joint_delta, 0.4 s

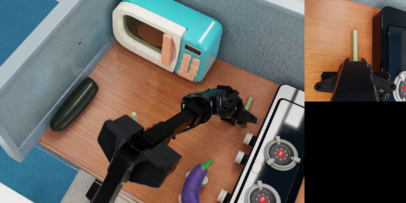R joints -8 36 -1 -30 32 6, 445 -106 19, 37 -31 -88, 8 -93 36, 22. Camera -11 -160 857, 42 25 -87, 51 -86 0

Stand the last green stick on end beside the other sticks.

R500503497500500500481
